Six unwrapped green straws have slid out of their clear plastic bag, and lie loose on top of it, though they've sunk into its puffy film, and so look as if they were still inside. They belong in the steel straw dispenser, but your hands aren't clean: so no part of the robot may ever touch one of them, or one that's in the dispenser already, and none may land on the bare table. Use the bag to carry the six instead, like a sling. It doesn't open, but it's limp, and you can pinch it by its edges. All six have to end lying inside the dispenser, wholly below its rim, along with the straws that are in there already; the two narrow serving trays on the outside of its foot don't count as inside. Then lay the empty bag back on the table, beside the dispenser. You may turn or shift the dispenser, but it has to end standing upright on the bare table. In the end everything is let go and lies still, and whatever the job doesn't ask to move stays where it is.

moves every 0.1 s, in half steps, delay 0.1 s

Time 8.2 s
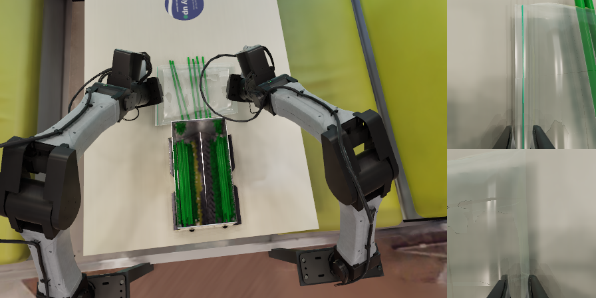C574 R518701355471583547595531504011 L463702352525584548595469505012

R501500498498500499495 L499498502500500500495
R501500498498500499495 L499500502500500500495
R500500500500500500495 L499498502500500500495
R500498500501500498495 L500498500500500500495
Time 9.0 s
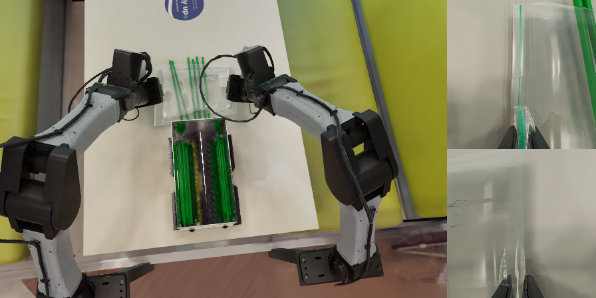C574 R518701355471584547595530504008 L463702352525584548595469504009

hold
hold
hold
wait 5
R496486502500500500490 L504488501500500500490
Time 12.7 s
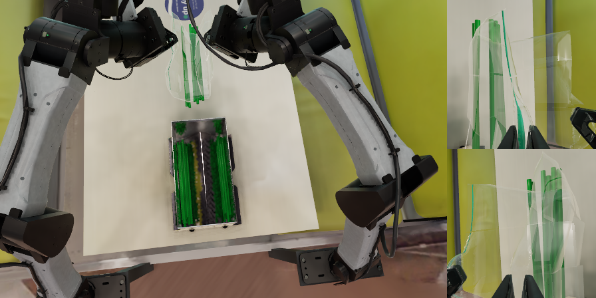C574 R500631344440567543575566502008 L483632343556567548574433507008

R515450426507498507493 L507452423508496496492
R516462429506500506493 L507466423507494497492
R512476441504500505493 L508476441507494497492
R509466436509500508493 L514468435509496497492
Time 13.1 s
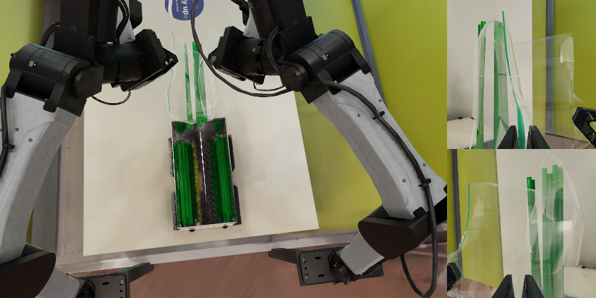C574 R502629331440569541576565502008 L484629330555569547574434509008

R512466431511500509493 L513464429513494494492
R511470443509500508493 L508470441512494496492
R508462441512500510493 L510468435513494494492
R509468439512500510493 L510470435513494494492
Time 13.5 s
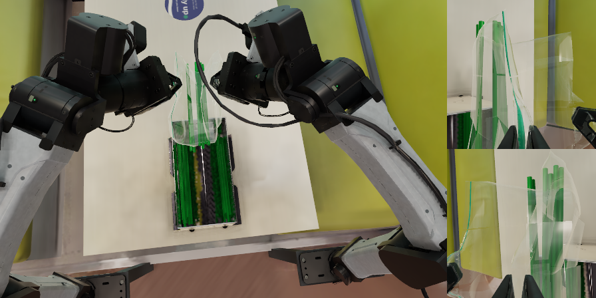C574 R503628321440569540576565503008 L486629319555569547575434509008

R511478447509500508493 L508480445511494495492
R510476442509500508493 L509480439511494495492
R510478437511502509493 L510482435512494493492
R509484446509502508493 L506486444509494494492
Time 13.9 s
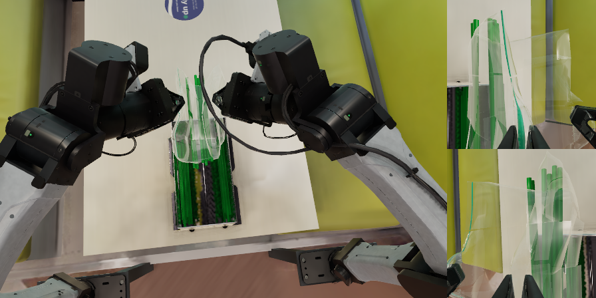C574 R504629309439569540576565504008 L488630308554569548575434509008

R510482444508502510493 L507484442509494494492
R512480453509504511493 L505484448512492493492
R510490452509504508493 L504494447509492494492
R508488455509502508493 L504490450509494494492
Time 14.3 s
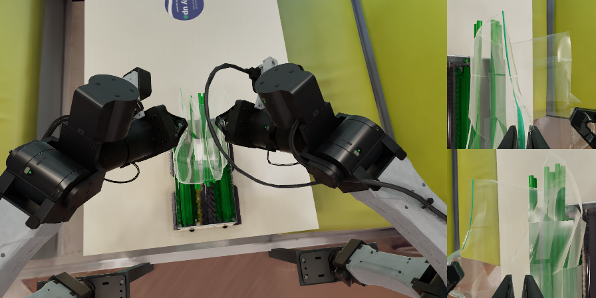C574 R505630301439569539576565505008 L489630299555568548575434509008

R508484467508504510493 L503486463509492494492
R507486476508504510493 L501488469509492494492
R506486480508504510493 L500490474509494494492
R505486484508504510493 L499488480509494494492
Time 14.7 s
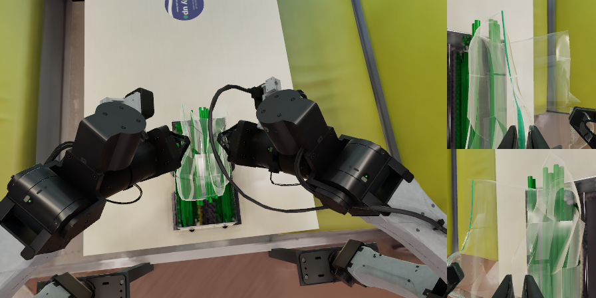C574 R506631294439568540576565506008 L490631292554568549575434509008

R504484486508502510493 L499486483509494494492
R504484486508502510493 L501486484509494494492
R504484486508502510493 L500488481509496494492
R505484484506502509493 L500488481509496494492
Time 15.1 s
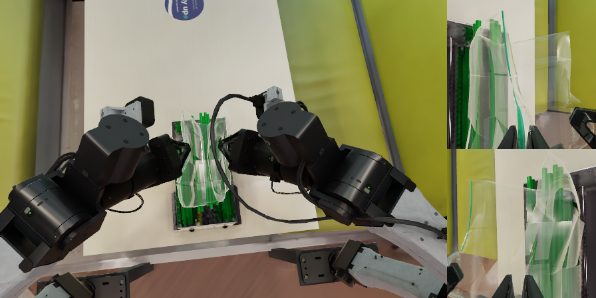C574 R507632291439568540576565506008 L490632289554568549575434509008

R504482491506502509493 L499486487509496494492
R502482497506502509493 L498484492507496493492
R503484499506502509493 L498486496507496493492
R503486499506502509493 L498486496507496493492
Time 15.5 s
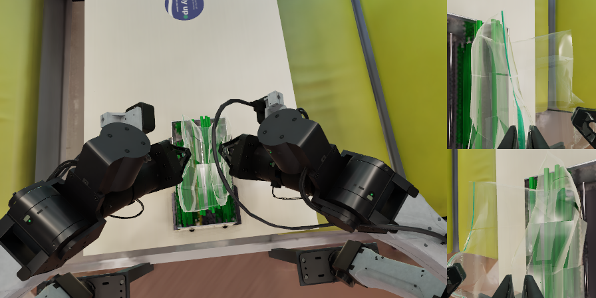C574 R507632290439568540576565506008 L490632288554568549575434509008

R503486499506502509493 L498486496507496493492
R503484499506502509493 L499484497509496494492
R502482501506500509493 L499484497508498496492
R499486502504500505493 L502488501505498496492
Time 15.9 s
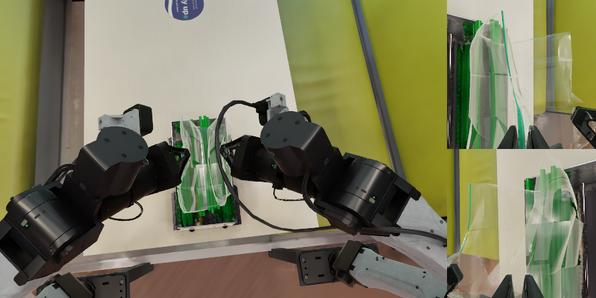C574 R507631289438566542575566506008 L490631287554566551574433509008

R499496502
hold
L500504500
hold
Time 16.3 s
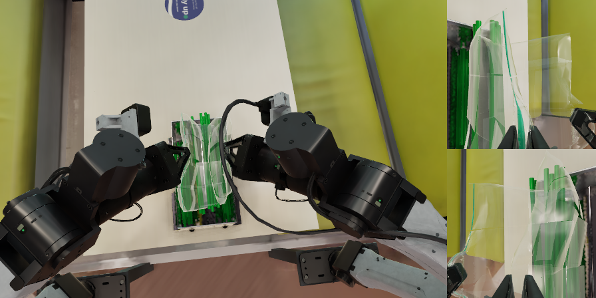C574 R507630289436564543573568507008 L490630287555565553573432508008

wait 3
R497514498 L498512496
R495524497 L496524495
R488534492 L491532492
R483536489 L489528491
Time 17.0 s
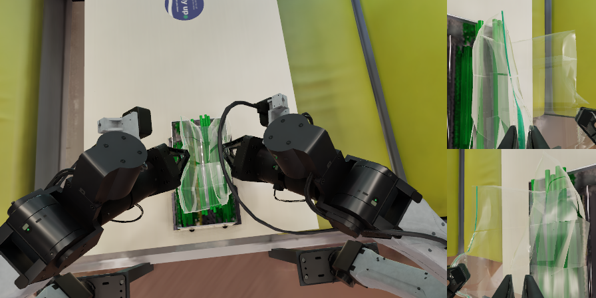C574 R507632289437565542574567507008 L490634287554566552573433509008

R482530491502502504493 L493524493504502498492
R485530497504504505493 L495524497505502496492
R490528501504504505493 L501528503505502496492
R493524503503504507493 L505530503
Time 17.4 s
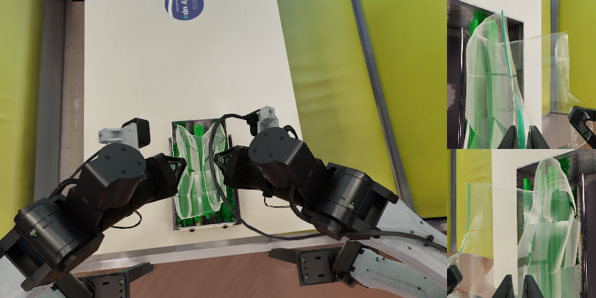C574 R505640287438567541575565506008 L488640285554567552574433509008

R496524502504504508493 L507530504505504496492
R496528502504502508493 L507530504505504496492
R497534501504502508493 L507530504505504496492
R494532501504502508493 L507524504505504496492
